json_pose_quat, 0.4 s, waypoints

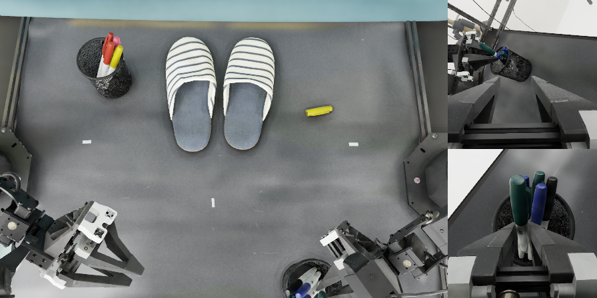R -197 -179 112, -41 59 -69, 82 57 0, 10. L -173 111 221, -45 -82 -36, -41 55 -73, 31. Camera -159 -21 784, 28 1 -96, 2 -100 -1
{"right": {"position": [-0.197, -0.179, 0.112], "rotation": [0.347, -0.429, -0.814, -0.183], "gripper": 0.010}, "left": {"position": [-0.173, 0.111, 0.221], "rotation": [0.314, 0.072, -0.821, 0.471], "gripper": 0.031}}

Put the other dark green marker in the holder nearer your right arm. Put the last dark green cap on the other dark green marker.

{"right": {"position": [-0.197, -0.179, 0.111], "rotation": [0.347, -0.427, -0.814, -0.183], "gripper": 0.021}, "left": {"position": [-0.174, 0.111, 0.221], "rotation": [0.315, 0.071, -0.821, 0.471], "gripper": 0.032}}
